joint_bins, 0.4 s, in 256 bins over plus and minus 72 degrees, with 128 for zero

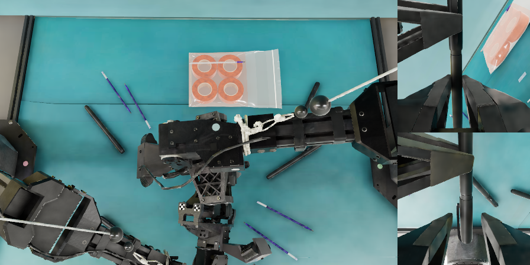R joints 4 33 -23 0 110 -1, -21 -57 134, 4 -49 -87, 100 6 1, 26. L joints -27 55 -19 80 109 -66, -31 -16 104, 99 -9 8, 3 -48 -88, 9. Camera -167 7 801, 30 0 -95, 1 -100 0

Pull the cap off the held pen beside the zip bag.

128 129 126 128 129 128 0 128 128 128 128 128 128 0
